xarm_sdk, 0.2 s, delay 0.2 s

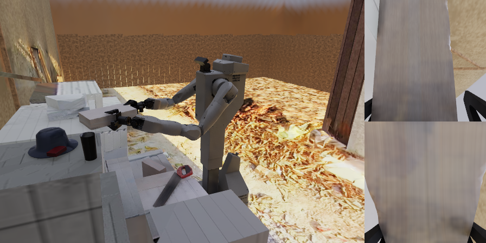R 755 -35 649, 94 33 -4, 4 2 100, 73. L 909 154 654, 83 -55 4, -3 2 100, 90. Base. Camera 1004 1763 1193, -35 -87 -34, -93 37 0
right.set_servo_cartesian([755.5, -35.4, 649.0, 92.5, 0.2, 109.2])
right.set_gripper_position(690)
left.set_servo_cartesian([909.3, 154.3, 654.4, 87.9, -0.3, 56.5])
left.set_gripper_position(850)
base.move(0.0, 0.0, 0.0)

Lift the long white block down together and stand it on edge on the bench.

right.set_servo_cartesian([755.3, -38.5, 658.5, 90.9, 0.2, 108.7])
right.set_gripper_position(306)
left.set_servo_cartesian([915.3, 154.4, 646.1, 89.6, -0.2, 57.3])
left.set_gripper_position(341)
